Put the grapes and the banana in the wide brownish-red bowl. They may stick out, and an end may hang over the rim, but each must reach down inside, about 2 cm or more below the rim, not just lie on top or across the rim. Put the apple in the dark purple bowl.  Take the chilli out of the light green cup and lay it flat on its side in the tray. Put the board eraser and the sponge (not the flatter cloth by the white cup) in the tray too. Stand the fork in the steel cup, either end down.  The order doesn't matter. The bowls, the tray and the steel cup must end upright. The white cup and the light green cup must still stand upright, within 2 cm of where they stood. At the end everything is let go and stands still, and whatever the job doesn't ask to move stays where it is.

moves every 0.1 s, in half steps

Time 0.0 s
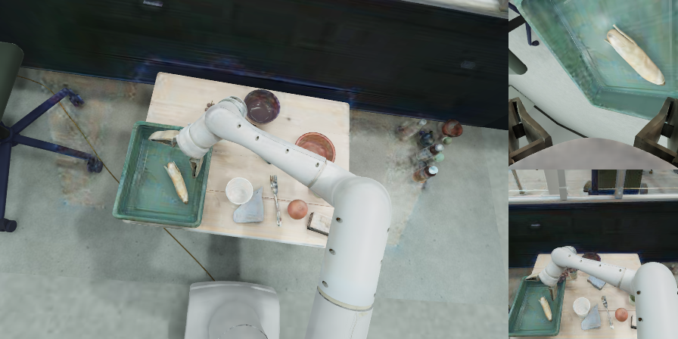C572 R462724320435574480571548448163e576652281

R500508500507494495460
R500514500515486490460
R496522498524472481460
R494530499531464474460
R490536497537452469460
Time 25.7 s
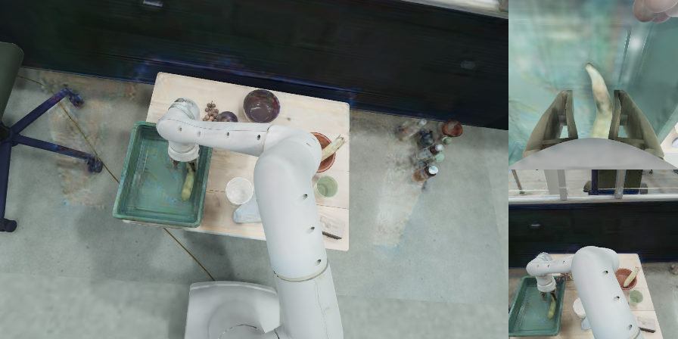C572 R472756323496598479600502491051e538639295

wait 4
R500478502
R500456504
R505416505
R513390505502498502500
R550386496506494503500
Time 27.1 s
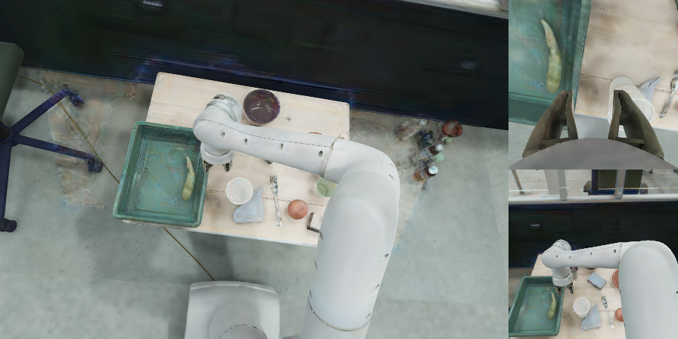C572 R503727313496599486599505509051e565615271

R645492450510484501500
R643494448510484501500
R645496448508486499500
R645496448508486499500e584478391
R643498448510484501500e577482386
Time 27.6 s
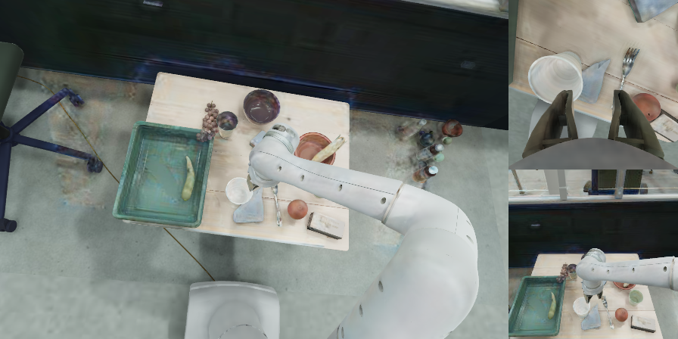C572 R534727302497600492596505526051e584608250

R643502446510486501500
R642510444508486499500
R640516445508486499500
R617534454506492497500
R590548463504494498500
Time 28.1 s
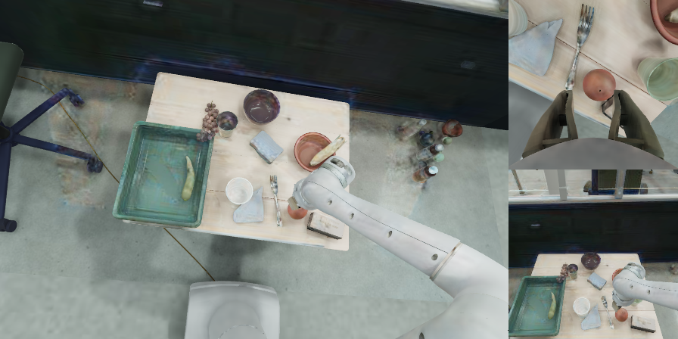C572 R569732290498600501591502542051e598605225

R544552477
R518548486
R501528494
R499510494
hold
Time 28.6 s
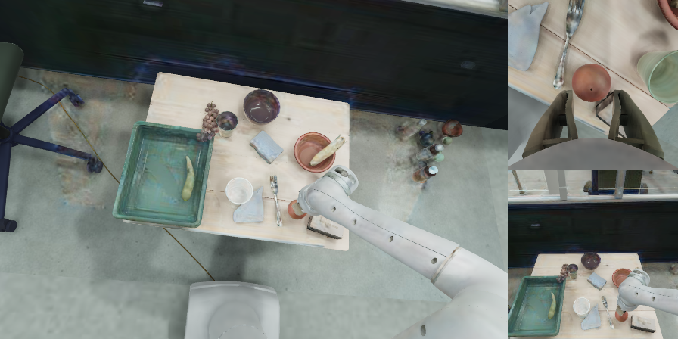C572 R573739288498600500590502543051e601609226

hold
R500518498500500500540
R500534498500500500540
R500544496500500500534
R498546496500500500515
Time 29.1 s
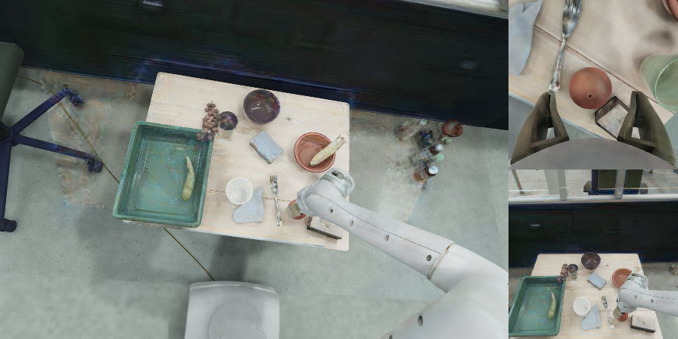C572 R574745288498600502590501543097e602612229

R497554494498500500505
R497560494
R497550494
R498536496
R500518498
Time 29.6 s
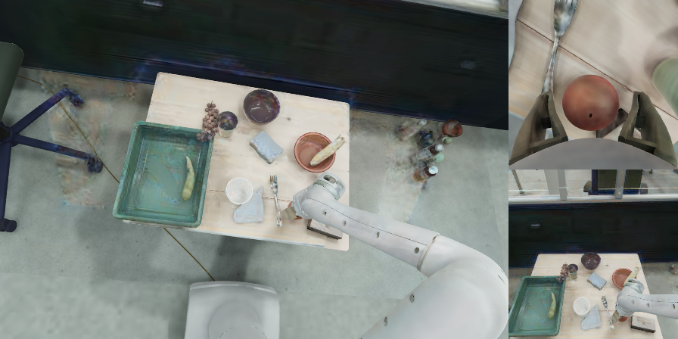C572 R573756288498600501590502543099e604618235

R500508498
hold
hold
R500500500500500500460
R500500500500500500460
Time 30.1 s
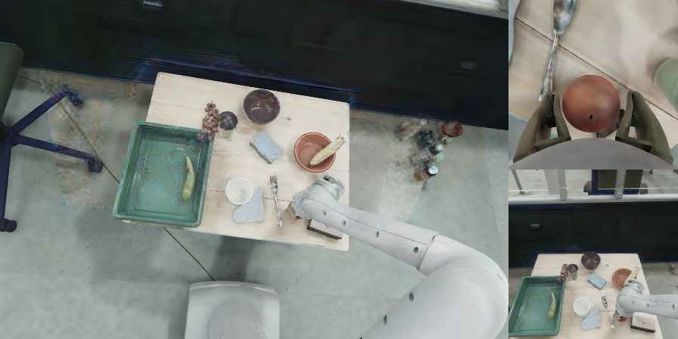C572 R573757288498600501590502543080e604618235

R500500500500500500460
R500500500500500500460
R500500500500500500460
R500500500500500500460
hold
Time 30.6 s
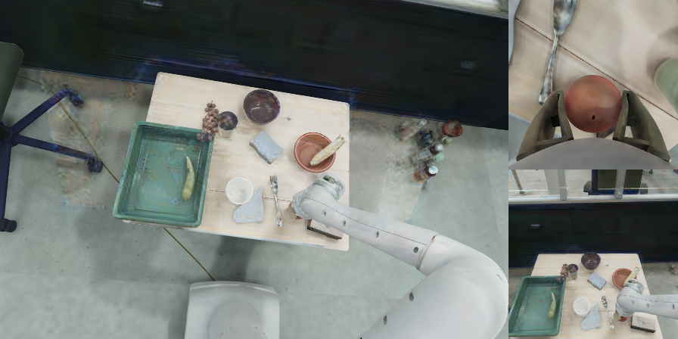C572 R573757288498600501590502543073e604618235

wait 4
R498480500
R498462502
R490440535
R484432564
R466436601
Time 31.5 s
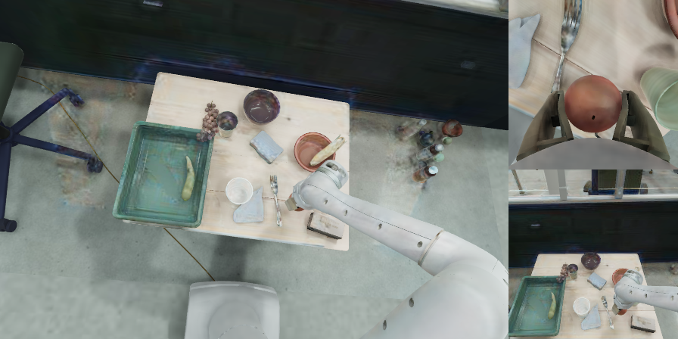C572 R572747293498600500591502542073e602614235

R456448620502496500490
R449460631
R449470629
R447476627500496500490
R447478627
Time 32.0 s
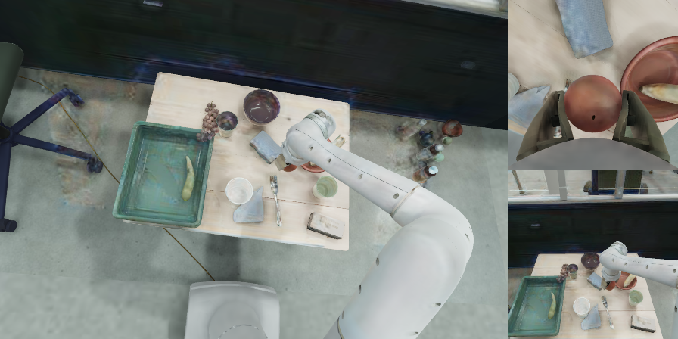C572 R560736329498600501590501544073e590619256

R445478628
R447478629500496502490
R445482630
R445486628500496500490
R443506628
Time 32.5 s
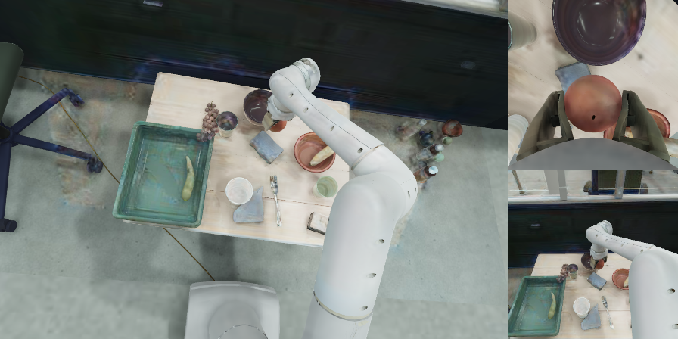C572 R550730359498600501589502546073e576629276

R443522628
R452558599498496500490
R461584575
R480594537
R489590511
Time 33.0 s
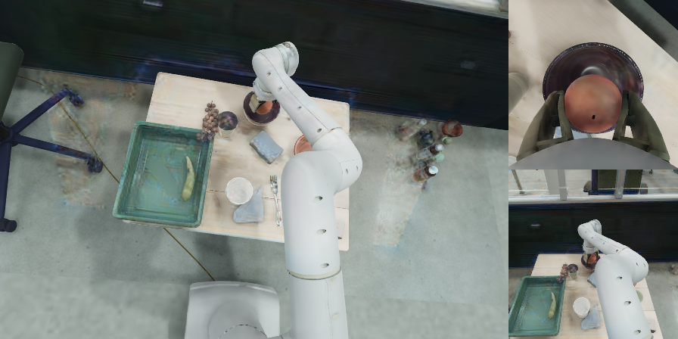C572 R541746382497600501588502547073e558651294

R498564500
R500544500
R500520500
R500506500
hold
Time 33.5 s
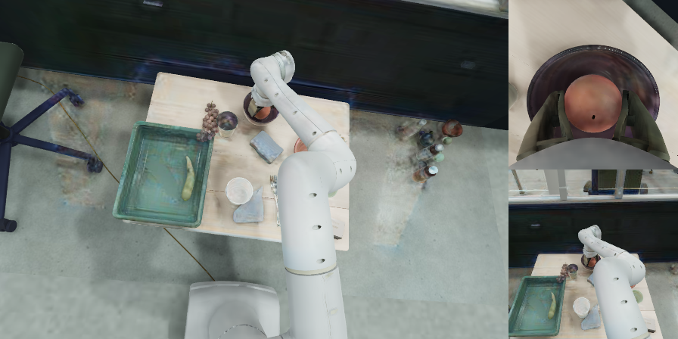C572 R541753382497600501588502547073e557657295

hold
R500498500500500500514
R500498500500500500512
R500500500500500500509
hold
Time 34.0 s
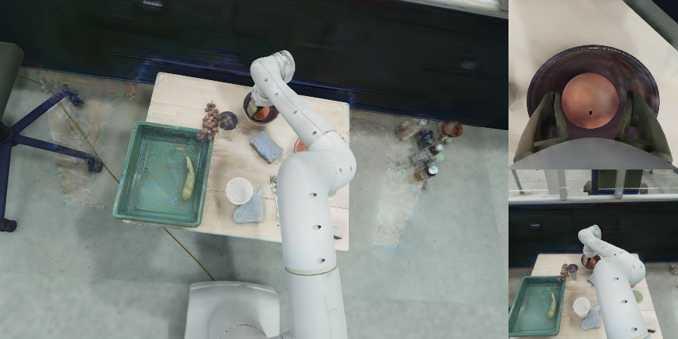C572 R541753382497600501588502547083e557657296

hold
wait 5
R500478500
R500458500
R501422494500498500500
R504402483500496500500
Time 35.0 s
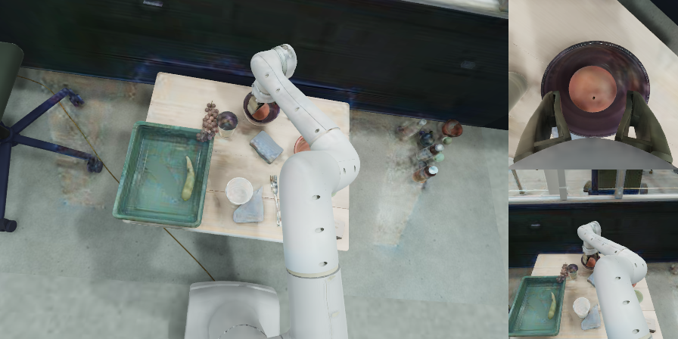C572 R540743381498600500587502548083e559650293

R511416454502490500500
R517444425502484500500
R528484396500480502500
R534512379500476502500
R534534385500478500500
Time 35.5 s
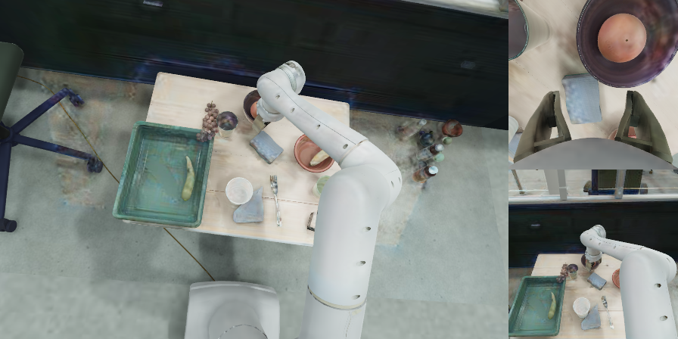C572 R544739358497600500577502564083e573633280

R528540402500484500500
R519540439500490500500
R513536474
R505520491
R501510494
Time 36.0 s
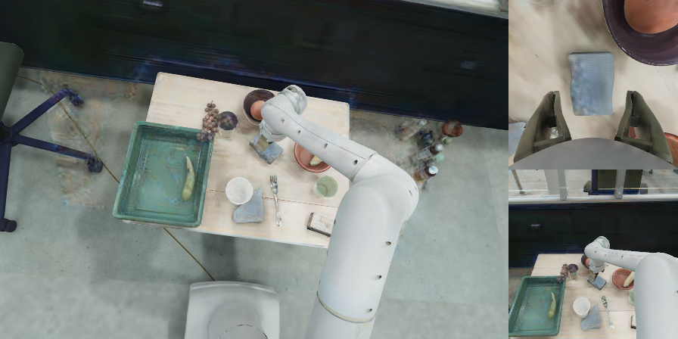C572 R547746348498600500573502569083e579632275

hold
hold
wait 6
R500522498500500500518
R500544498500500500518
R500562496498500500509
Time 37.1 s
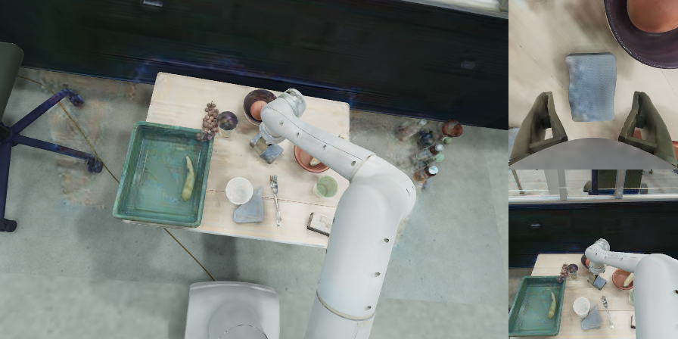C572 R547752348497600500573502568100e580634276

R502566498
R498552500
R496536500
R496518502
R498506502
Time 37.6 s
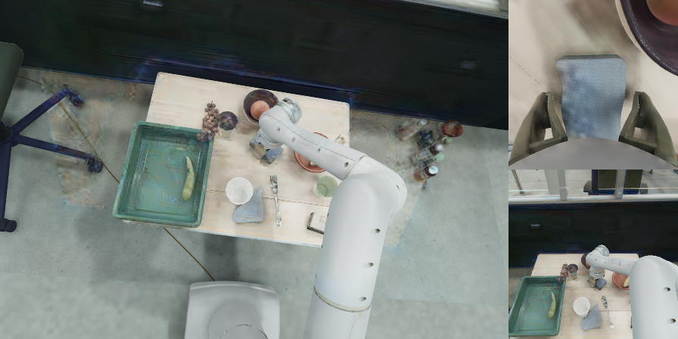C572 R548762348497600500573502568101e579640279

hold
hold
R498498502500498500460
R498500500500500500460
R500500500500500500460
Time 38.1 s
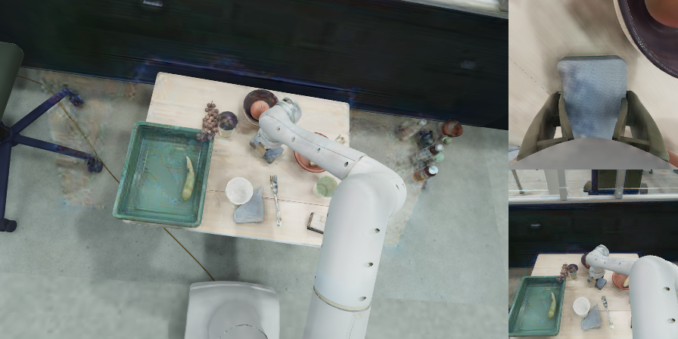C572 R547762348497600500573502568071e579640279

R500500500500500500460
R500500500500500500460
R500500500500500500460
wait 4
R496482497
R493464491
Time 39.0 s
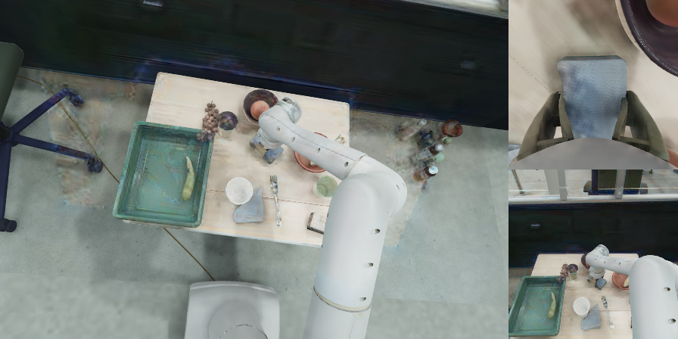C572 R547760347497600499573502568071e579638278

R490432485
R490410481
R483384478
R475370473502498500490
R445382474504490500490
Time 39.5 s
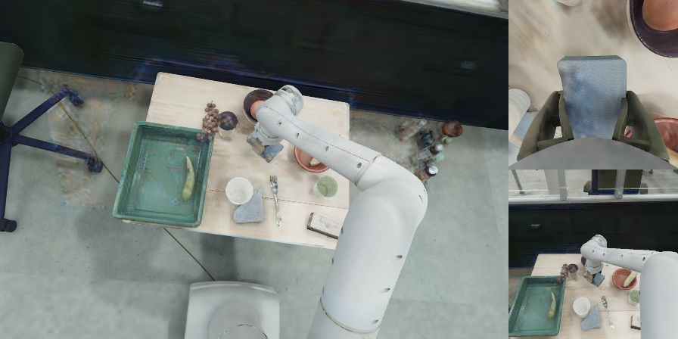C572 R541736341497600499572503569071e578624271

R418402476502484500490
R386440476500476500490
R369468482502472500490
R361498485500468500490
R360514489500468500490
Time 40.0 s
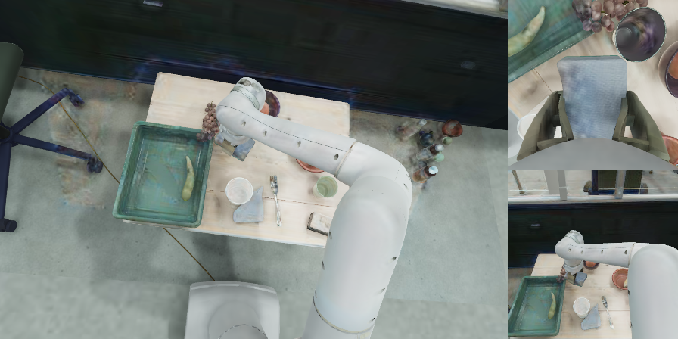C572 R512726337497600499555502583071e567619274

R359528487500468500490
R359532487500468500490
R362536489500468500490
R360538489498468500490e414544555
R362546489498468500490e410550553
